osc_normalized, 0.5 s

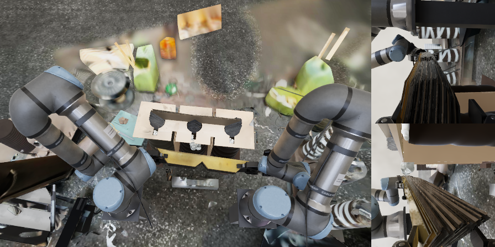R 196 -246 -46, 5 97 -23, -2 -23 -97, 66. L 226 122 -38, -4 -100 -8, -3 8 -100, 79. Camera -122 1 1061, 45 3 -89, 5 -100 -1

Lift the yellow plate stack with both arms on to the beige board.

[-0.001, 0.000, 0.166, 0.000, 0.000, 0.000, 0.42, 0.001, -0.001, 0.167, 0.000, 0.000, 0.000, 0.10]
